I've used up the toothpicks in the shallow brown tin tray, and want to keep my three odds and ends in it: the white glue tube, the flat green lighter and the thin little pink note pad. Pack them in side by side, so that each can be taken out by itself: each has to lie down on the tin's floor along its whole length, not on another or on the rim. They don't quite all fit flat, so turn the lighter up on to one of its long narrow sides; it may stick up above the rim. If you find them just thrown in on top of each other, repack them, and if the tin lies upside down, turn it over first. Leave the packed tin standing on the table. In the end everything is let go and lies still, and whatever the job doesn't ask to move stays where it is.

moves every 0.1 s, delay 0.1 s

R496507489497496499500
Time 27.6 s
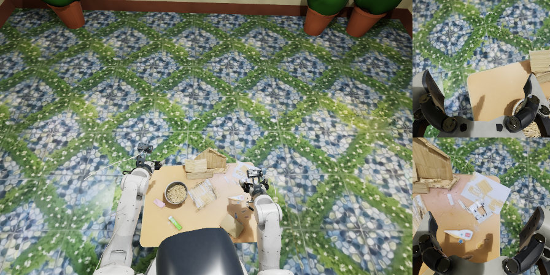C561 R567781346493557582599496512127e574778222 L440777371511561578599503484126e420764248

R493514477495491497500
R492518470494489496494
R492520468493489496494
R493518471493490497492
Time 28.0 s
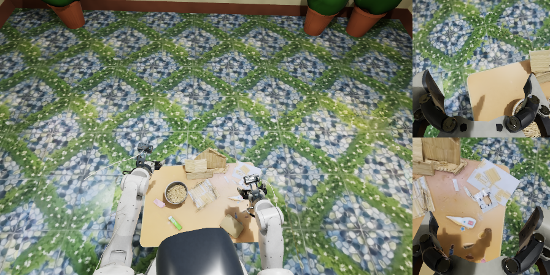C561 R563788335483564575596494526122e578776216 L440777371511561578599503484126e420764248

R493518471493490497489
R492518470493489496491
R492518470493489496495
R492518470494489496492
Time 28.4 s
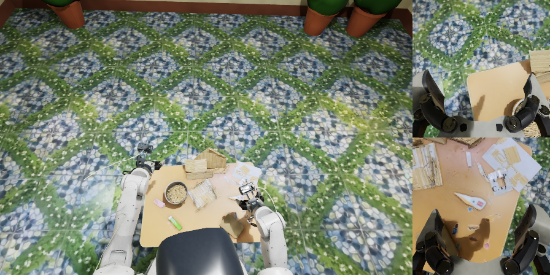C561 R559795324475572565591494541112e583773208 L440777371511561578599503484126e420764248

R492519469493489496494e519488484
R492518470493490497495e520488487
R491518470493489496490
R490519469493488496494
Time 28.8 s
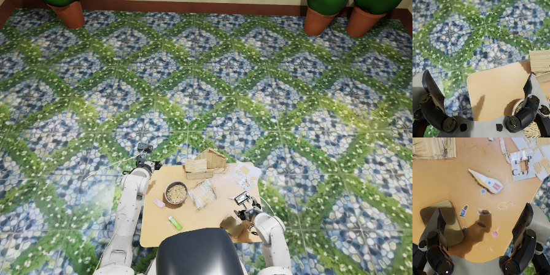C561 R556801314470578555584494553104e588770203 L440777371511561578599503484126e420764248

R491518470494489497494
R492518471494490497500
R491516473494490497500e518488495
R492514476494491498500e518489499
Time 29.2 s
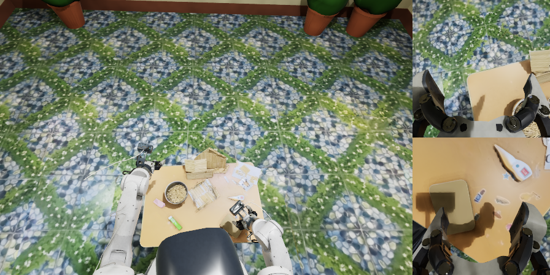C561 R551809301466584542574496567097e593766199 L440777371511561578599503484126e420764248

R494511481496493498500
R497507489498496499500
R497505491498496499500
R497506490498496499500
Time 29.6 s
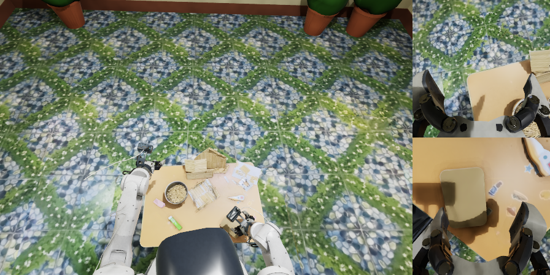C561 R549812296465586536569498573097e597763199 L440777371511561578599503484126e420764248

R497506490498497499500e511494502
R498505492498497499500e512493503
R498505492498497499500
R498505493498497499500
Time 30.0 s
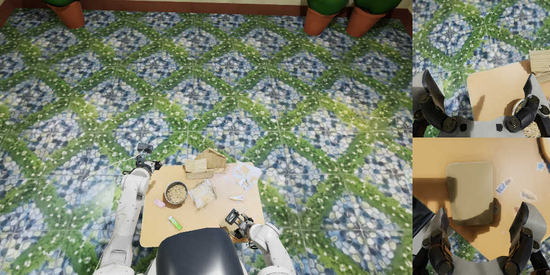C561 R548814293464587533566499575097e600761199 L440777371511561578599503484126e420764248

R498505493498497499500
R498504494
R499502497e507496503
R500501498e507496503
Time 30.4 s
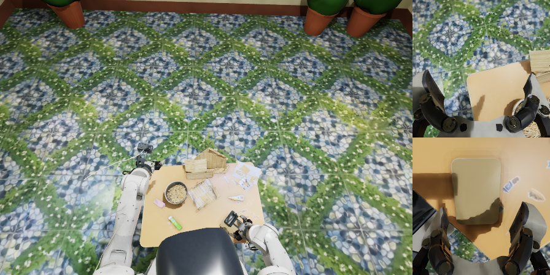C561 R548815290464588530564500577097e601761199 L440777371511561578599503484126e420764248

hold
hold
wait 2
R497502500
R495504500
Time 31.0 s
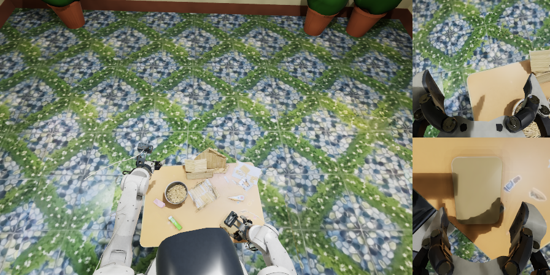C561 R548816290464588530564500577097e602760200 L440777371511561578599503484126e420764248

R496503500
R496504501
R496505501
R496505501e502500504
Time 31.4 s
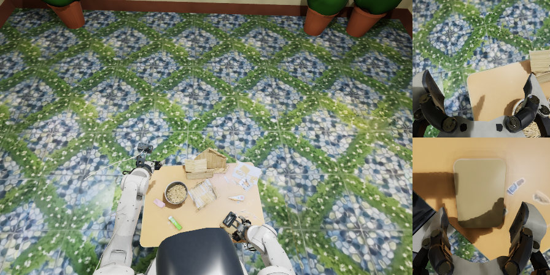C561 R546817290464588530564500577097e601761200 L440777371511561578599503484126e420764248

R498505501e503499504
R500507500
R500506500
R500506500
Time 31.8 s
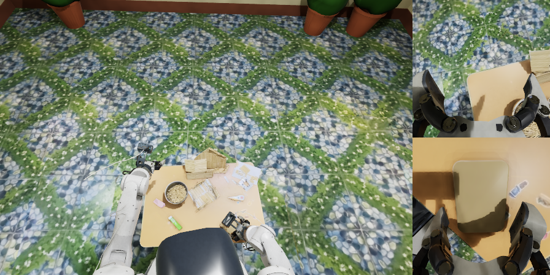C561 R545820290464588530564500577097e602761201 L440777371511561578599503484126e420764248

R500507500
R500506500
R499504500
R499504500
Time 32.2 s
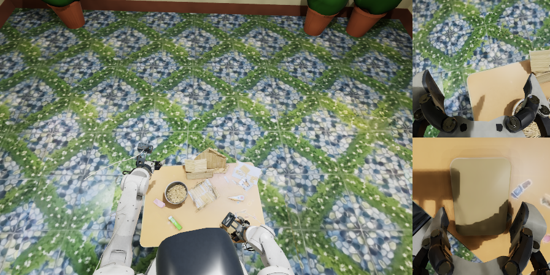C561 R545822290464588530564500577097e602761201 L440777371511561578599503484126e420764248

R500504501
R500504501
R500504501
R500505500
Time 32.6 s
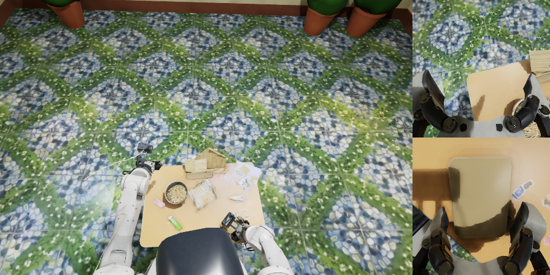C561 R545823291464588530564500577097e601761201 L440777371511561578599503484126e420764248

R500500500
R500500500500500500500
hold
hold
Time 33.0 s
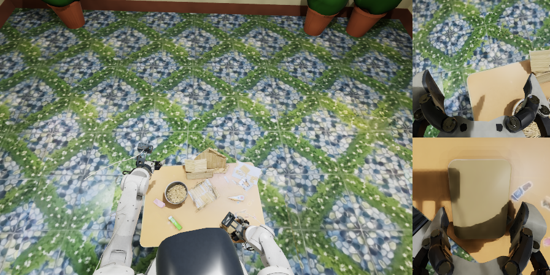C561 R545823291464588531564499577097e601761201 L440777371511561578599503484126e420764248

R500499500500500500495
R500498500500500500495
R500498500500500500492
R500499500500500500492
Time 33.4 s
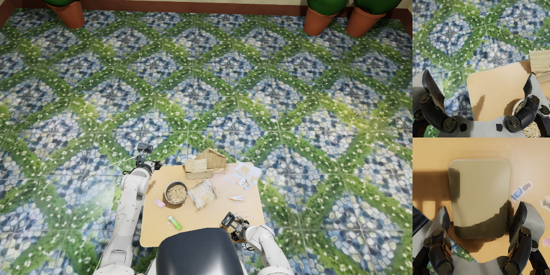C561 R545822291464588531564499577091e601761201 L440777371511561578599503484126e420764248

R500500500500500500492
R500500500500500500492
R500500500500500500492
R500500500500500500495
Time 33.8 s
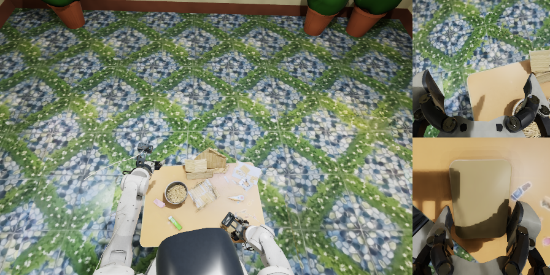C561 R545822291464588531564499577085e601761201 L440777371511561578599503484126e420764248

R500494500500500500495 L506500492502504498493
R500488500500500500506 L512499484504508496493
R496483502502498504500 L516501475505512494484
R494481503503497507500 L519500470505514493488
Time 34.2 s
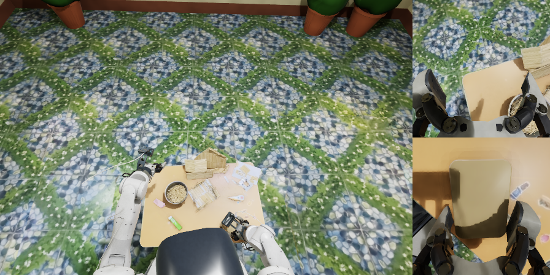C561 R545819291462587530563500578085e602761200 L445776367521557580597499475118e419765243

R498488502502498505500 L510502480503508496492
R495488504503497508500 L510501480504508496487
R489485504504495513500 L518499474506513493488
R495491503503497508500 L511502479503509495492
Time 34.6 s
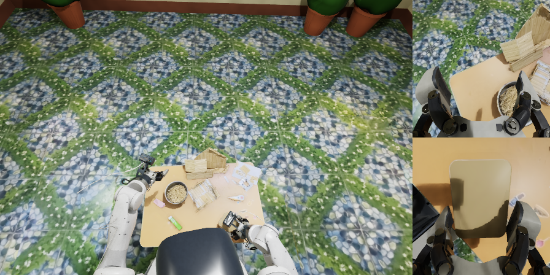C561 R540812292447579532558505581085e603759199 L452775356541547578590492457099e416765232

R495492503503496508500 L510503480503509496487
R489486504505494513500 L518499475505513494488
R495490504503497509500 L511502480503508496492
R495491503503497509500 L511502480503508495487
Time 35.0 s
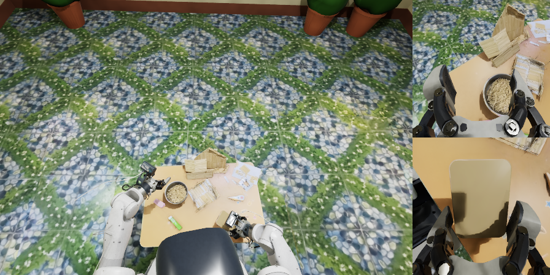C561 R537808293436569533552508585085e605758199 L457776348554540574583489445087e413764224

R490486504504494514500 L518499474505513493488
R494491504503496509500e513493509 L511502480503509496493
R495491506503497509500e516491512 L511503480503509496487
R489486503504494513500 L518500474505513493488
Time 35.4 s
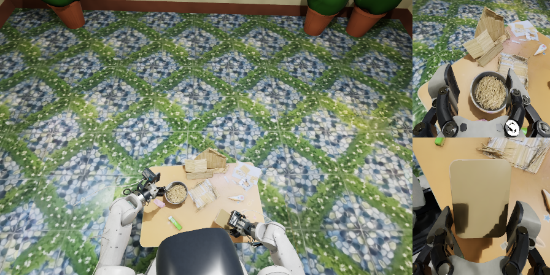C561 R534803295425558532546510588085e606757201 L463775340567532567573487433074e412762219

R493492502503496509500 L511503481503508495492
R493491504503496509500e511495512 L511503480503508496487
R489485504504494514500e513495517 L518500473505513494488e484490494
R494491503503496509500 L512503481503509496492e479488498
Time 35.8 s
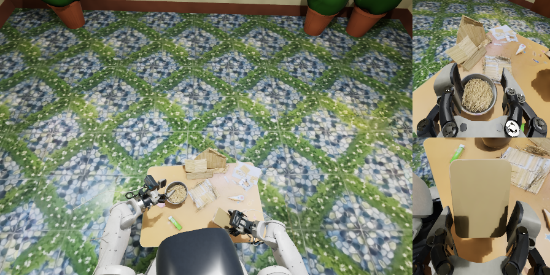C561 R529797296413539528536512593085e610756205 L470773330581519556559486420055e410761216

R493492504503496509500 L512506480503510497487
R489485504505494513500e504502517 L519502473505513494488
R493490505503497509500e511495518 L513503480502509496493e485491501
R493492503502496509500 L513502480502509495489e481489505
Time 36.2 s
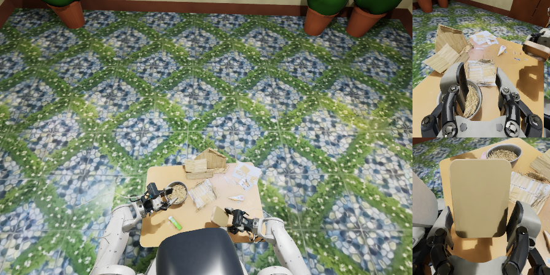C561 R526792297407526525529512595085e611757210 L475774321588511545547487412043e405758216

R489486503504494514500 L518501473505514494490
R492490505503497510500e501503515 L514504481503510496493
R492489506503497509500e504501518 L513501483503509495487e490495508
R490486503505493512500 L518499474506513493488e487494512
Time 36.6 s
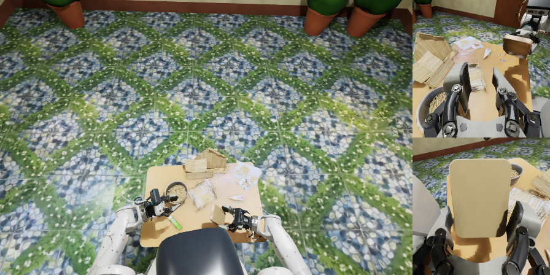C561 R523788298402510520521510597085e611759216 L481773313595500532531489406029e401756218

R492490504503496510500 L514503480503510496493
R492490505503496510500 L514502481503509496500
R489485504504494514500e500502528 L518499474506513494500e492496515
R493490504503496509500 L514500481503509495500e487493517
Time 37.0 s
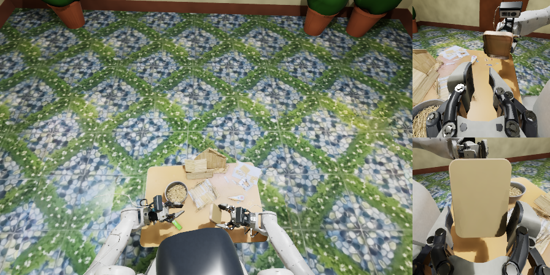C561 R519781299401490512512507599085e611760223 L487773302598490515515495401022e399755222

R492492504503496508500 L514502482503509497500
R490485504505494513500e491507525 L520499476505512494500
R489484505504494514500e490506528 L527498481504510495500
R491489505503495511500 L529497489502506497500e499500520
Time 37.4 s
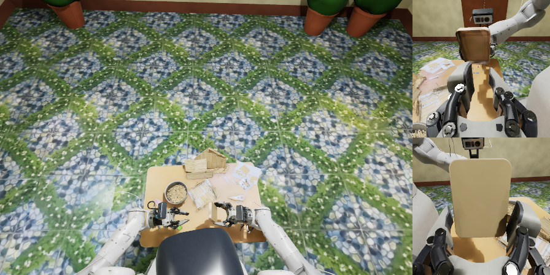C561 R515776301403475504504502600085e609762231 L494773294599484501501499400022e397754228

R494495503502498506500 L519497495501503499500e492494520
R498498503 L516498496
Re510489512 L518497499
Re512487515 L519494499e500500513
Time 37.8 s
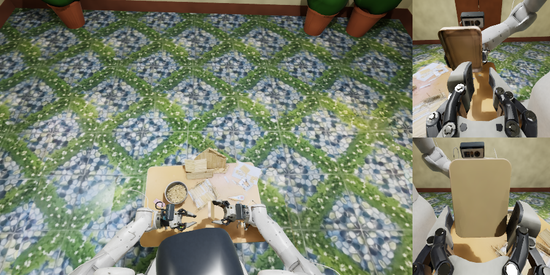C561 R514775302405469502502501600085e607763236 L501772293599484499499500400022e397754232

R500501499 L515495500e496496516
L508499498
L507499499
Re510487514 L507499501
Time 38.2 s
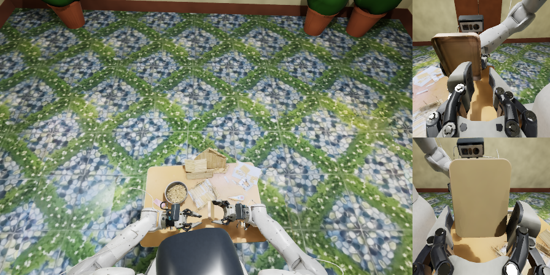C561 R514775301405469502502501600085e610760239 L506771293599484498498500400022e397754236

Re512485516 L508497501e496496513
R501501498 L508497500e495494515
R501500500 L507499498
L507499499
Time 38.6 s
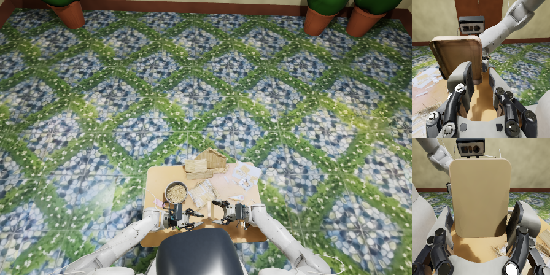C561 R514775301405470501501500600085e612758242 L509770293599483499499500400022e396753239

Re506491510 L505498500
Re505492509 L502498500e499499505
Le498498505
hold
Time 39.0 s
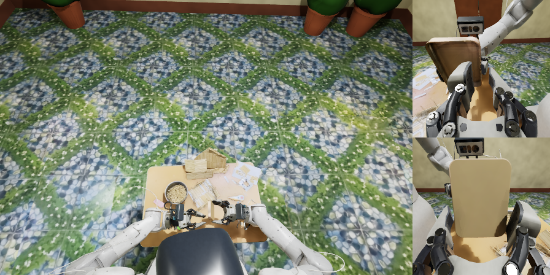C561 R514775301405470502502500600085e613756243 L511770293599483498498500400022e396753240

hold
hold
hold
hold
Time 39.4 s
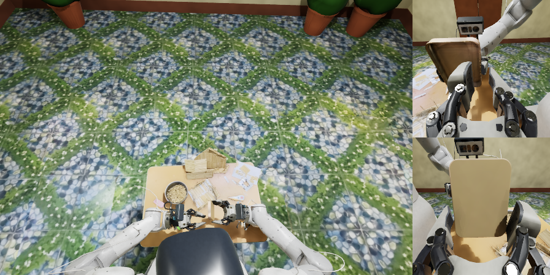C561 R514775301405470502502500600085e613756244 L511770292599483498498500400022e396753240

hold
hold
L503500500500500499493
L506499500500500499493
L508499500
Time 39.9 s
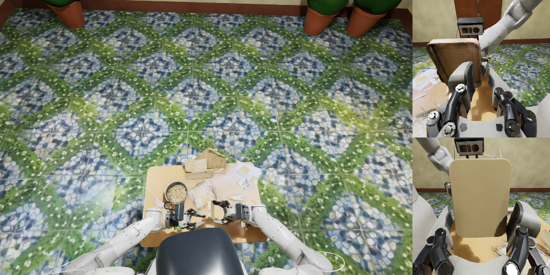C561 R514775301405470502502500600085e613756244 L511769293598482499498500400018e396753241

L508499501e501499508
L508498501e500498509
L508500499
L507500499
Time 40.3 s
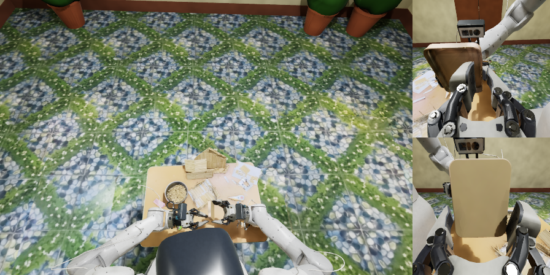C561 R514775301405470502502500600085e613756244 L514769293598482499499500400016e397753243

L505499500500501500493
L502499500500501500493
L501500500500500500490
L501501500500500500492
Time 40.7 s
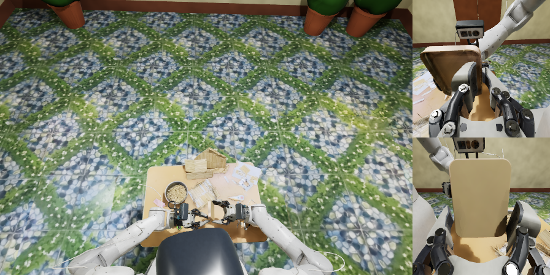C561 R514775301405470502502500600085e613756244 L515769293598482498498500400005e398753244

L501501500500500500494
hold
hold
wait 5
R499500499500500500514
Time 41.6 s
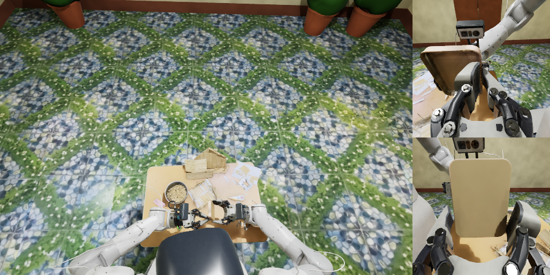C561 R514775302405470502502500600084e613756244 L515769293598482498498500400001e398754244

R499500499500500500514
R500500500500500500510
hold
hold
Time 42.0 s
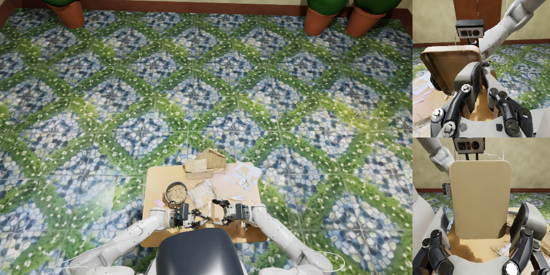C561 R514775301405469502502500600097e613756244 L516769293598482498498500400001e398754244

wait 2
R503502500
R507503500
R516506501 L500501499500500501499
R524508501500500498500e509488505 L499502499500500502499
